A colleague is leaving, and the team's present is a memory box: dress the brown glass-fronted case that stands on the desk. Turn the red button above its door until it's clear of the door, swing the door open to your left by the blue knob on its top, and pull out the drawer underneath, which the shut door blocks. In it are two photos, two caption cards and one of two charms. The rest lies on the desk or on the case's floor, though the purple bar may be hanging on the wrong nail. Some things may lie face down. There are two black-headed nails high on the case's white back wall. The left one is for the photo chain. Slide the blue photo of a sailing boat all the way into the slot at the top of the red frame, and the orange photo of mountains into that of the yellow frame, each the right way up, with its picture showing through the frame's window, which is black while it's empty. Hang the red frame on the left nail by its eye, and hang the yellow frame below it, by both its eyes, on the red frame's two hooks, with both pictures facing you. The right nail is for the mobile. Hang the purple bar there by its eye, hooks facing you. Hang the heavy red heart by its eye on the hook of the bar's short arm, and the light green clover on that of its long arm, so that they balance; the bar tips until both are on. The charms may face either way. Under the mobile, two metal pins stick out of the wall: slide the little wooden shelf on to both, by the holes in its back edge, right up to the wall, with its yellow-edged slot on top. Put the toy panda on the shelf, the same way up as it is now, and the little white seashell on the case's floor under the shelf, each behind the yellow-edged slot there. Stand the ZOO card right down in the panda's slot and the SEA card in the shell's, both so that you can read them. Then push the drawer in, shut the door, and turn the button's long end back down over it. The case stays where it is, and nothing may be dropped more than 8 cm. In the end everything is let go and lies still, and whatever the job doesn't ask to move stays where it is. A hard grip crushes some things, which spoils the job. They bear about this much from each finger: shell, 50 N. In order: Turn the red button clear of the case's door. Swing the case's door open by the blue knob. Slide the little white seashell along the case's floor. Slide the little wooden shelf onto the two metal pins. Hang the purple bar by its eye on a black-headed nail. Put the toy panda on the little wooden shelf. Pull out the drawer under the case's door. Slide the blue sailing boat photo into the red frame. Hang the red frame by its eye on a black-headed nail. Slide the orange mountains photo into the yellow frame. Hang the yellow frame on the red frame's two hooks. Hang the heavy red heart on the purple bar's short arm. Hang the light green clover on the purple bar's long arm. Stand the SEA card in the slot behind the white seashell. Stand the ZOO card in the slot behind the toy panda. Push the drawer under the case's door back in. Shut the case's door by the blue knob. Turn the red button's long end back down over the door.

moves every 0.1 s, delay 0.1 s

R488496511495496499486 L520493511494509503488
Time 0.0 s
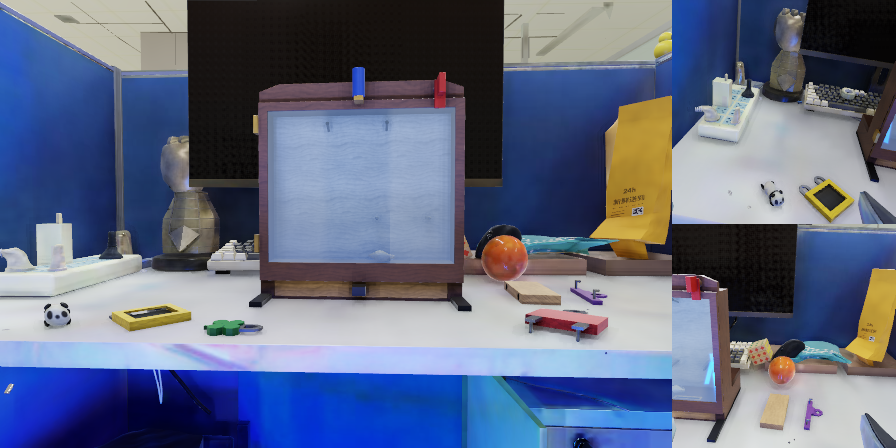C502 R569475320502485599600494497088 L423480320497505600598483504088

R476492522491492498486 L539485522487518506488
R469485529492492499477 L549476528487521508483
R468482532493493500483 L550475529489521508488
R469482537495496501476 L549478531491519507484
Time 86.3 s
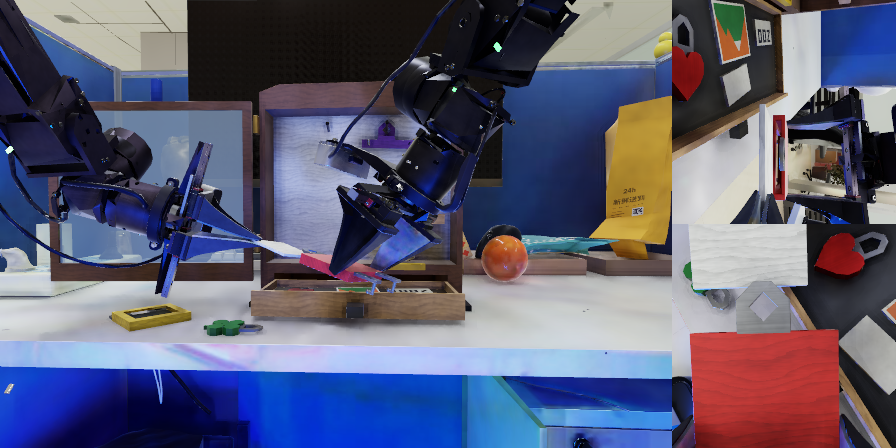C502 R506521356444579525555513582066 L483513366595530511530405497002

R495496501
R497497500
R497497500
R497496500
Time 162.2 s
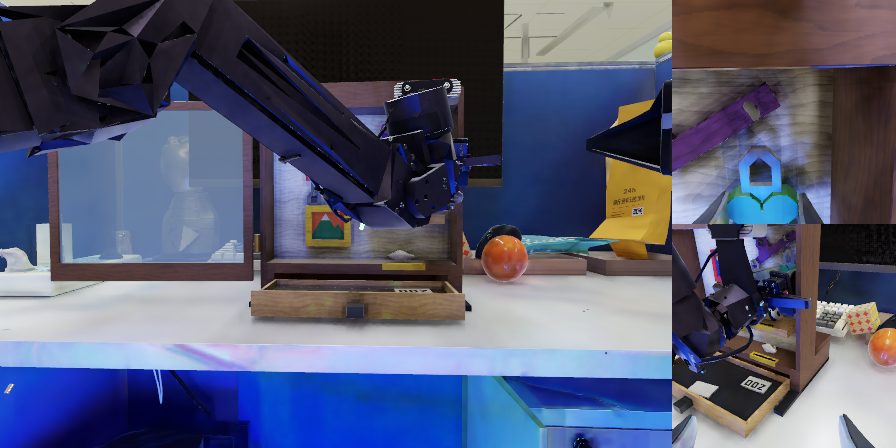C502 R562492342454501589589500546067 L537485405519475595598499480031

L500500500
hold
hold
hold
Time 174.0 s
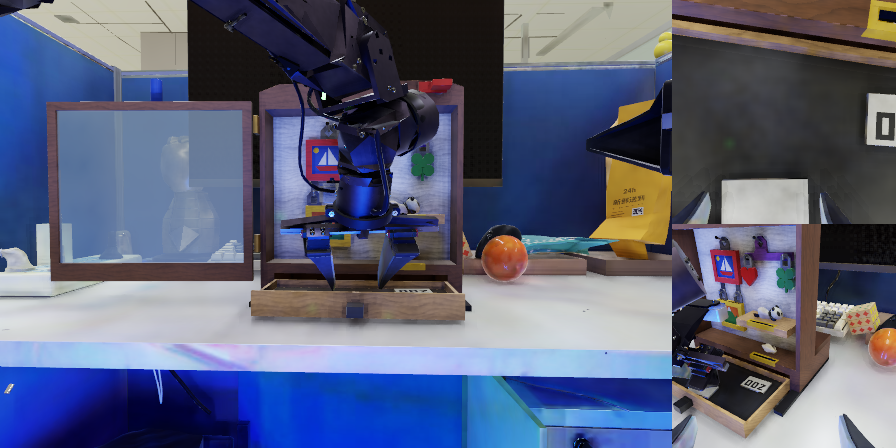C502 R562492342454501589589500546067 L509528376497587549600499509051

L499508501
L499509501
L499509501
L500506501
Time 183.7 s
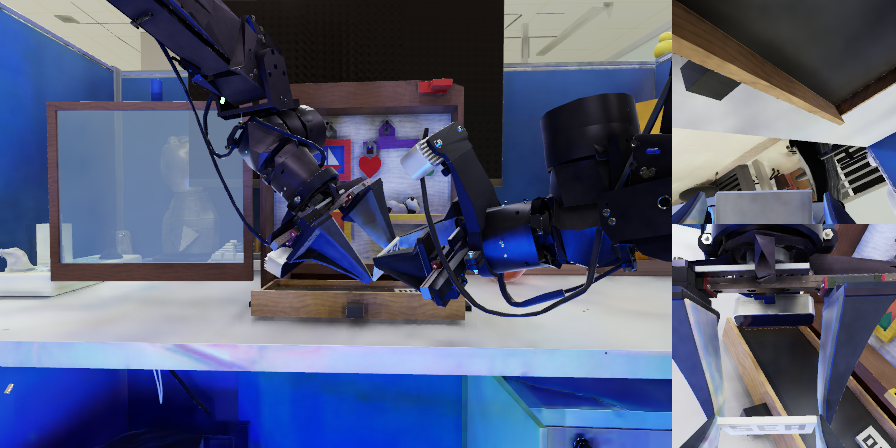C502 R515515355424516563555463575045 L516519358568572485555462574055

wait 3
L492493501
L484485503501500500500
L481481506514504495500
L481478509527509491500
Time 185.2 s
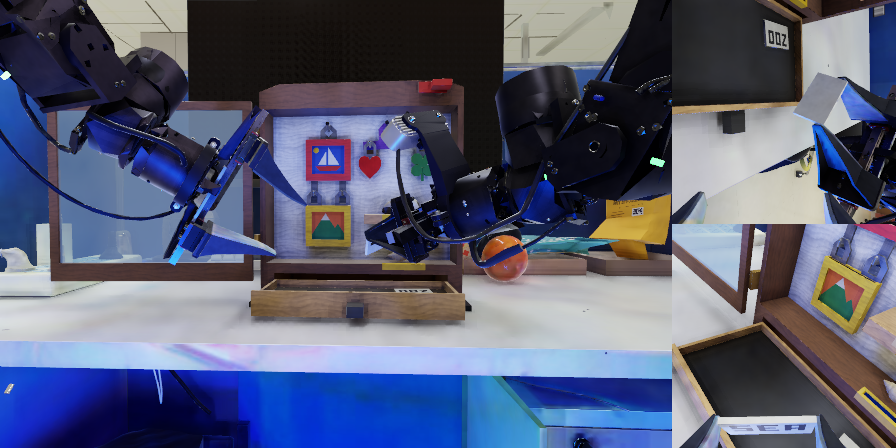C502 R516510374441529575575486565045 L487509357581546537555418481055

R518505546469541503490 L452485493556498508500
R522505541472544501490 L450483489555495510500
R525506532478546498490 L449479485553491513500
R527503524483547496490 L447478482551488515500
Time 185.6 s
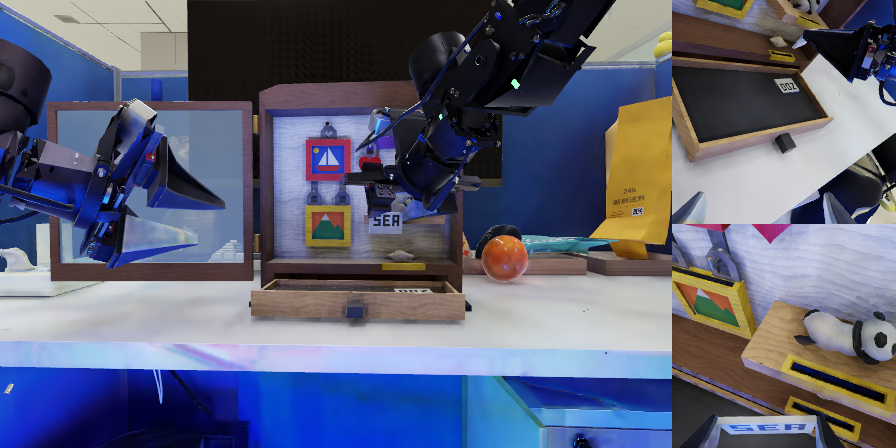C502 R521507392483552583598504518045 L468507352574522564565451442055

R520511511490530496490 L455477484543489514500
R517519505496514497490 L465478486534490512500
R516521504498506498490 L476482488525492510500
R516523504498505497490 L482487490518493508500
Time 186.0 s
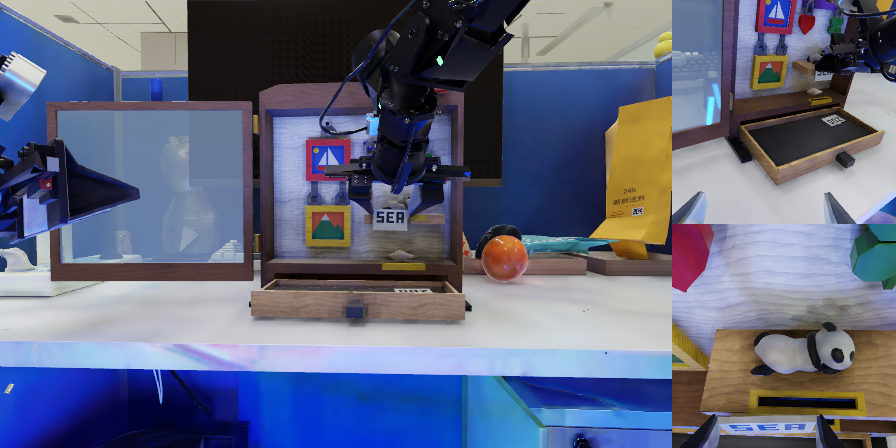C502 R521506394502557582600503495045 L453501346563501578577488438055

R516524504497504497490 L487491493512495505500
R516524504496503498490 L491494496509496504500
R516524504495503498490 L495496498505498502500
R516524504495503498490 L497498499503499501500
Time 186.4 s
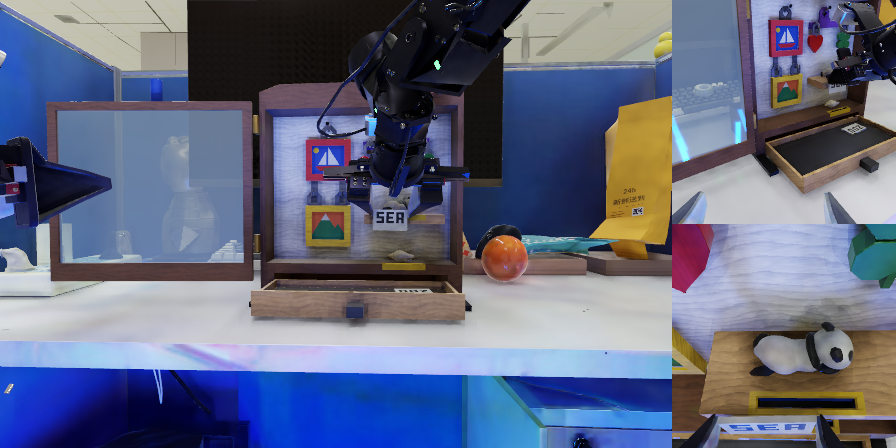C502 R521506394504556583600502494045 L450498345559495580580498440055

R516524504495503498490
R516524503495502499490
R516524503495502499490
R516524504495502499490
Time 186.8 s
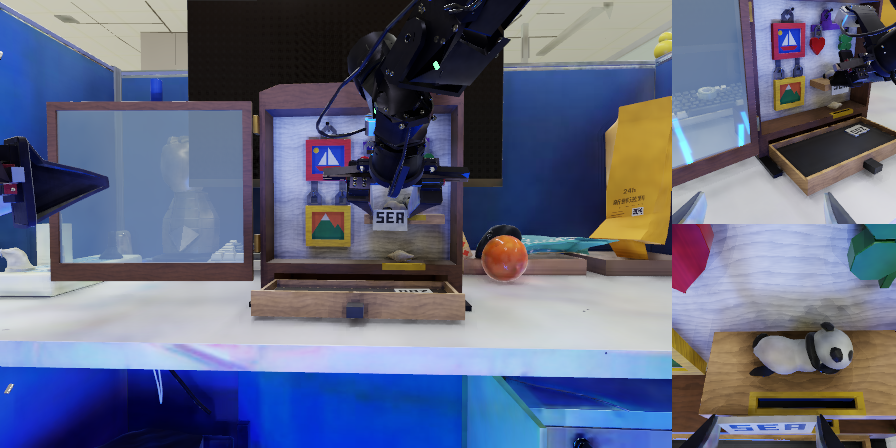C502 R521506394504556583600502494045 L449498345559495580581499441055

R516524504495502498490
R516524503495502498490
R516524504495502498490
R512519496495502498490
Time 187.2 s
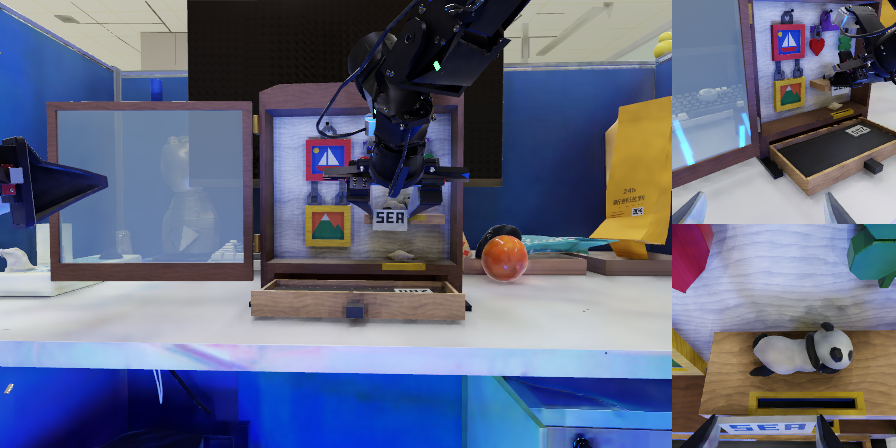C502 R521506394504556583600503494045 L449498344559494580581500441055

R509514489495502498490
R511519490494502498490
R512520494494502498490
R507511499
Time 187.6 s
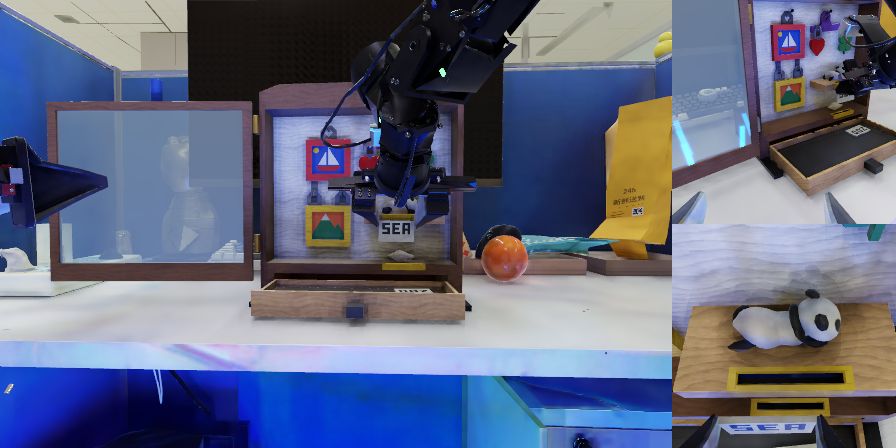C502 R524511392506559580600501491045 L449498344559494580581500441055

R504509502
R502509503
R502509505
R502507505
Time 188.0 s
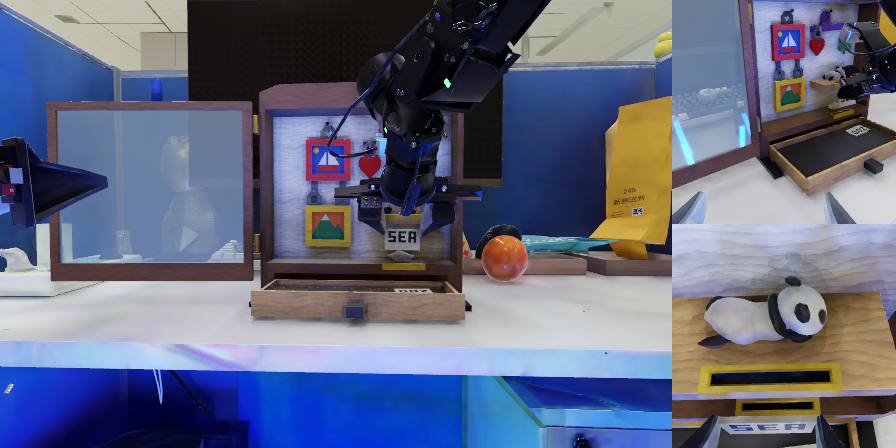C502 R525514393507560580600501491045 L449498344559494580581500441055

R502505504
R501502502
hold
hold
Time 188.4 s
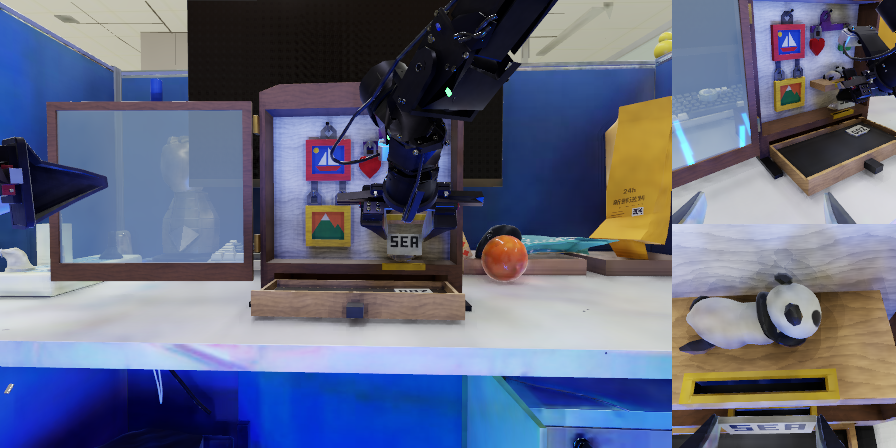C502 R526515393507560580599502490045 L449498344559494580581500441055

hold
R500504502
R500506504
R501507505
R501505504
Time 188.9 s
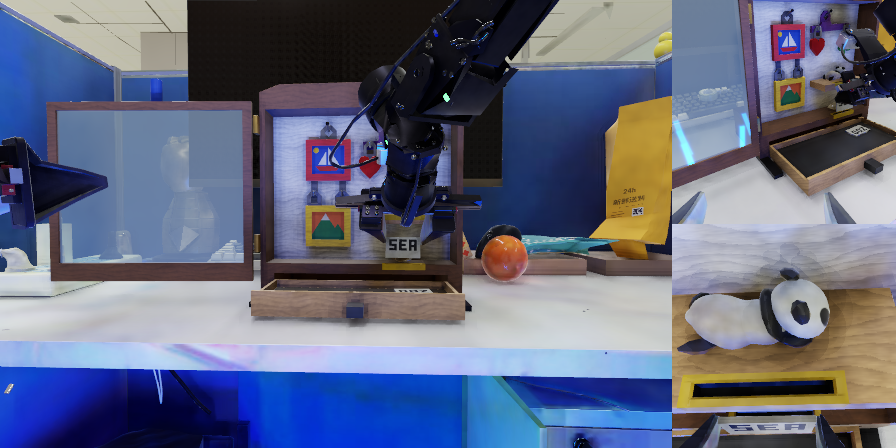C502 R525516394507560580600501491045 L449498344559494580581500441055

R500502502
hold
hold
hold
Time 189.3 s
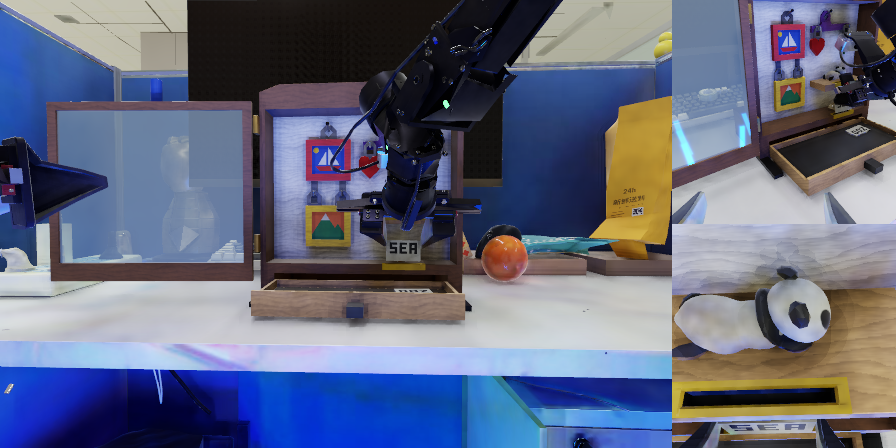C502 R526517395507560580600501491045 L449498344559494580581500441055

hold
R501504501
R501506501
R501506501
R501504501
R501504501
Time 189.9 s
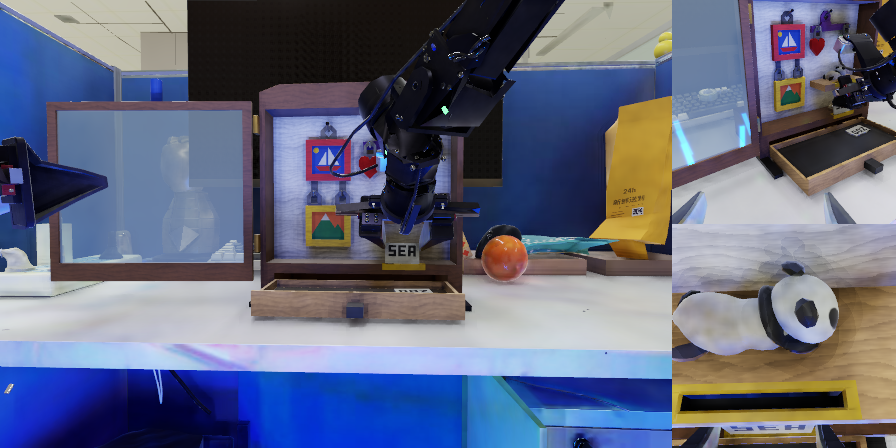C502 R526518396507560580600501491045 L449498344559494580581500441055

R501505501
R501506501501500499490
R500506500502500499490
R500505498505500499490
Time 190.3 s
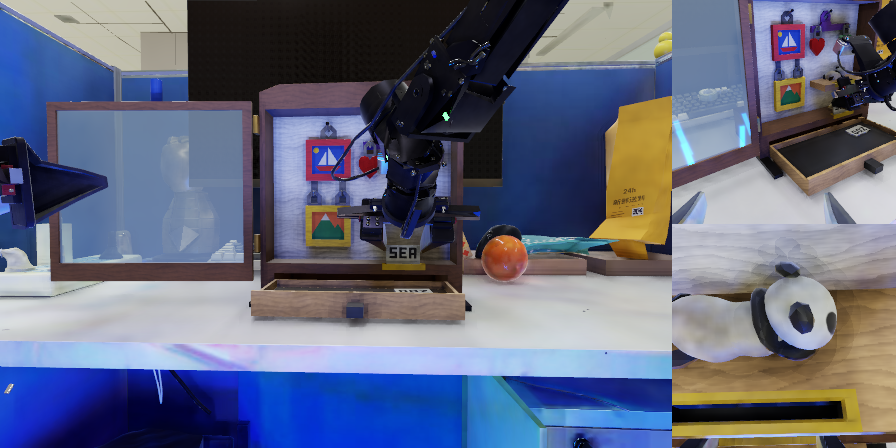C502 R526519396507559581600501491045 L449498344559494580581500441055

R500503497507500499490
R500502497506500499490
R500501497504500499490
R500501497
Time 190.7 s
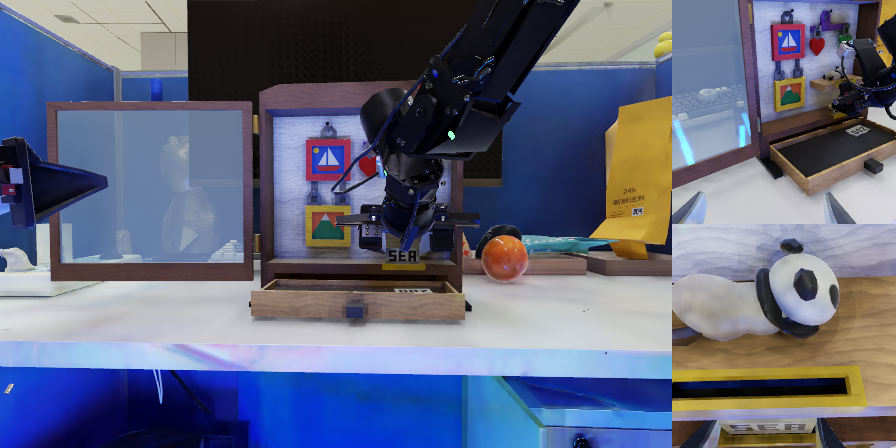C502 R526520396508551586600501491045 L449498344559494580581500441055

R501501498
R501502498
R500502498
R501501498
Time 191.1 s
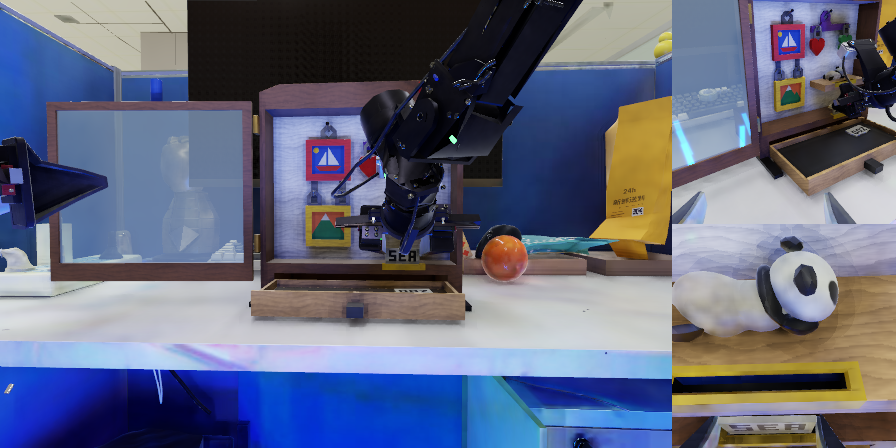C502 R526520396508550586600501491045 L449498344559494580581500441055

R501502498
R500502498
R500501499
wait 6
R500501499500500500520
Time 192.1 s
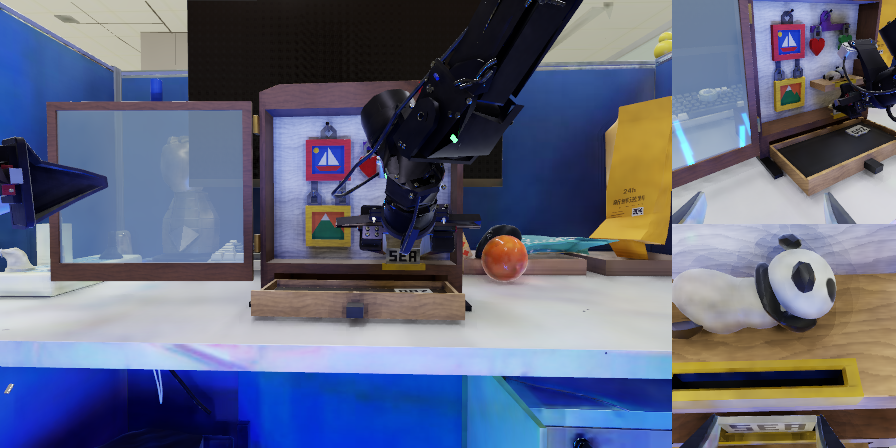C502 R526520396508551586600501491045 L449498344559494580581500441055

R500501499500500500520
R500501500500500500516
R499495503
R499495503
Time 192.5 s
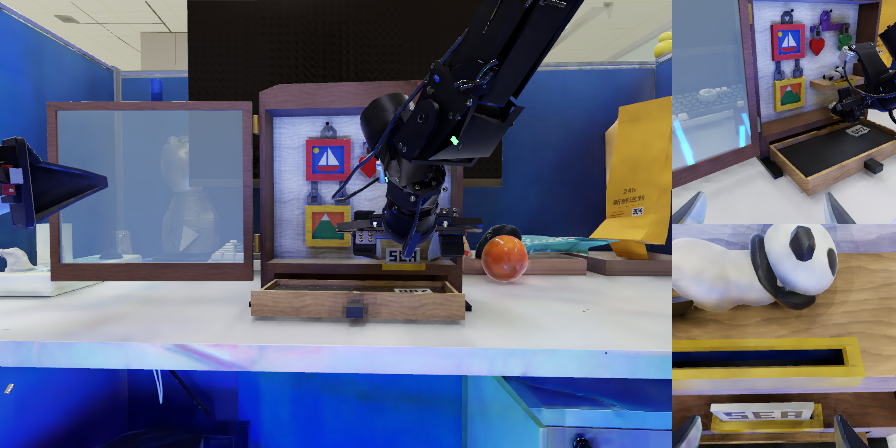C502 R526521395508553585600499491063 L449498344559494580581500441055

R499495503
R499496502
R500498502
hold
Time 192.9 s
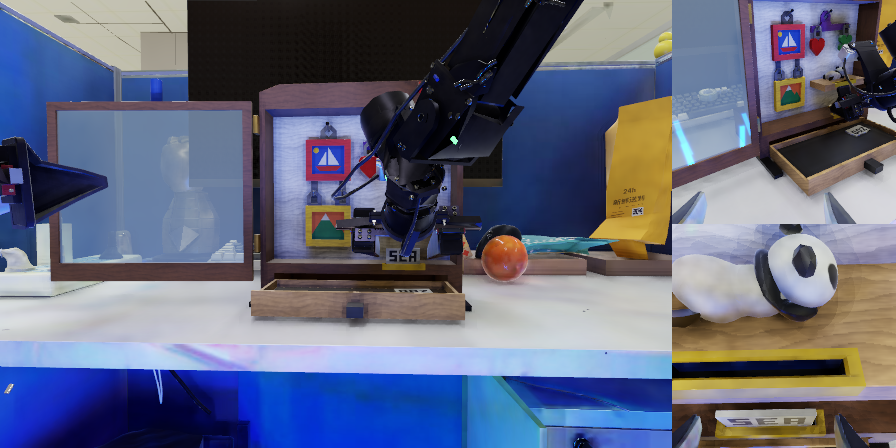C502 R526520395508551586600500491063 L449498344559494580581500441055

R500495494
R499492486
R498488479498500500500
R499488475496500500500
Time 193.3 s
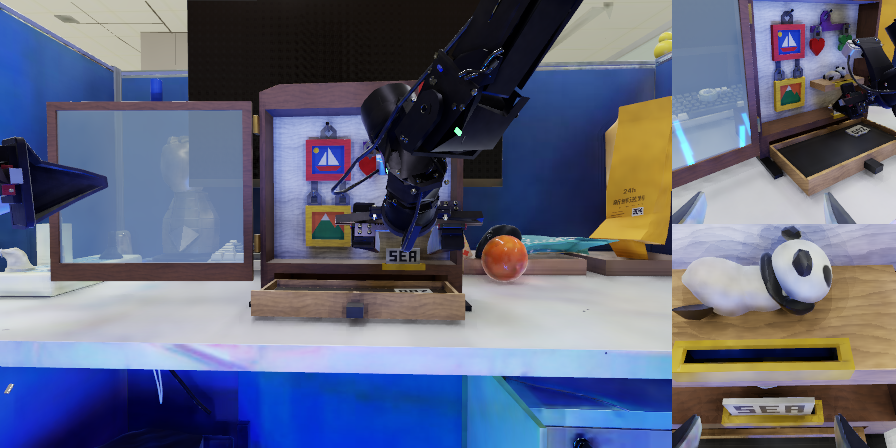C502 R525517391506551586600501492063 L449498344559494580581500441055

R503498479486497499496
R506507483476495499500
R508510478470494500500
R510509470468494501500
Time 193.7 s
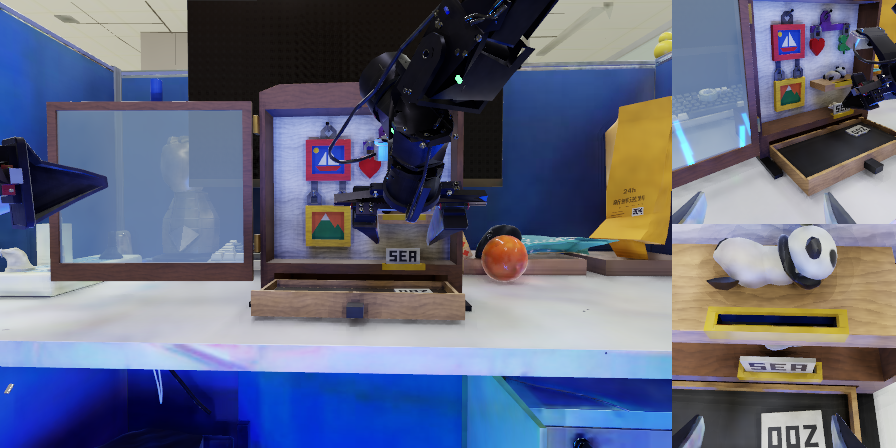C502 R526516385502569572600500497060 L449498344559494580581500441055

R507513478478496500500
R503517489489498500500
R500514496496500500500
R500509498
